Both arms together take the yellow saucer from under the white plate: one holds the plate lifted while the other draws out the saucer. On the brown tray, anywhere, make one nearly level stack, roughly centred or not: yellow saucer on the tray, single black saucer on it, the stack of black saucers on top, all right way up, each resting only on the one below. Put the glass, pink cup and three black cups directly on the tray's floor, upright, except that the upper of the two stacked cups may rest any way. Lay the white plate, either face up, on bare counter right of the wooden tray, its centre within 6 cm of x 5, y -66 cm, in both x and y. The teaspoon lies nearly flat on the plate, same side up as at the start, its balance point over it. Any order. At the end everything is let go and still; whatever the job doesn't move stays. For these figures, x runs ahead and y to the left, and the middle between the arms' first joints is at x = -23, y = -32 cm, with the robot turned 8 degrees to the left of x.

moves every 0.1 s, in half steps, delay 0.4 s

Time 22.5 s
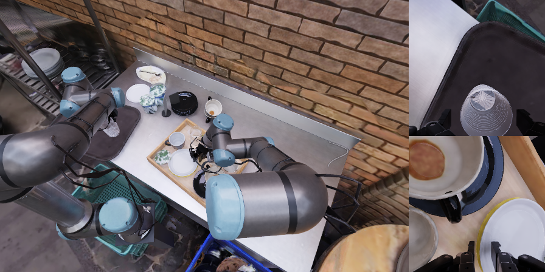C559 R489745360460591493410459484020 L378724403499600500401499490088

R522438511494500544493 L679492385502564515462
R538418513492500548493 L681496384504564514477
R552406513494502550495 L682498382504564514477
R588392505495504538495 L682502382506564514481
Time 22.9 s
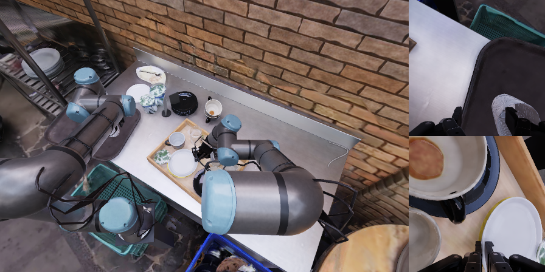C559 R489744360451587491415450486007 L395719394495600500401495510055

R620382497497508526495 L682504382506566514493
R653388488500510515495 L682514382506566514500
R679396479500510508495 L681522384509566513500
R697422474501510504495 L679536385509564513500
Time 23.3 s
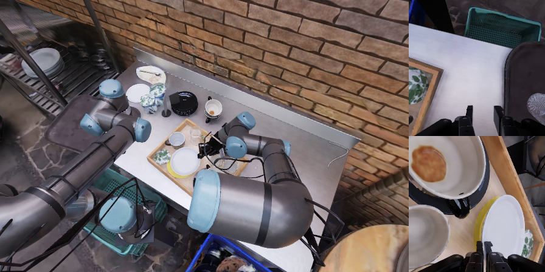C559 R495734361434574488427433488005 L420718378489599505409488539024

R708446471501512502495 L678546387509564511500
R715470469499512502495 L674562388512562510500
R720486468500512500495 L672574389512560510500
R713500468499512502495 L661580397512556508500
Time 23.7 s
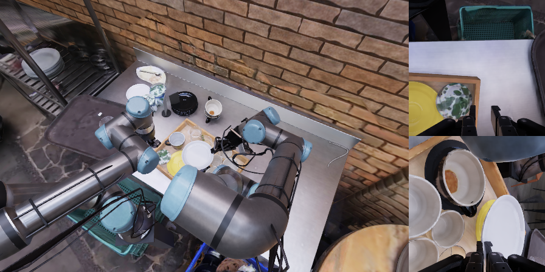C559 R511723361430570490430429491005 L440719366486598511421482559024

R707508468500510500495 L653584403510554507500
R670510474500508500496 L623570421508544507500
R635512479500506500500 L597558439507534504500
R589508486 L562538460505522504500
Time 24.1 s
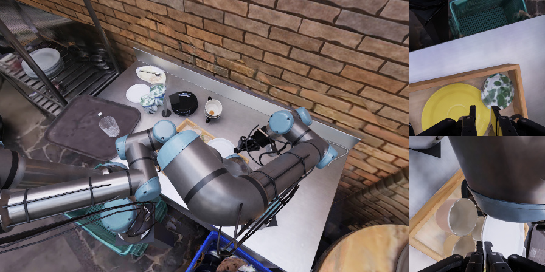C559 R537718358429570494430429494005 L462726353485597519440476576024

R555506491 L536524475503512503500
R528502496 L518514487501506502500
R515500498 L508506494
R506500500 L503504497
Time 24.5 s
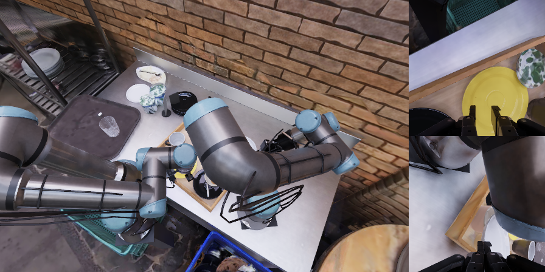C559 R558719355429570496430428497003 L478734343487596525456472585024

hold
hold
hold
hold
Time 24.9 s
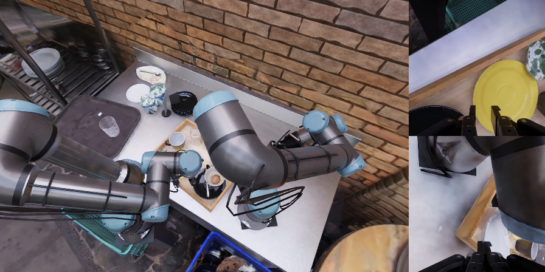C559 R563720354428570497430428497003 L481736341487596527460471587024

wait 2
L499512502501496498500
L498524501501494498500
L497542503500488500500
L493556504500484500500
L492558506500486500500
L492554506500488500500
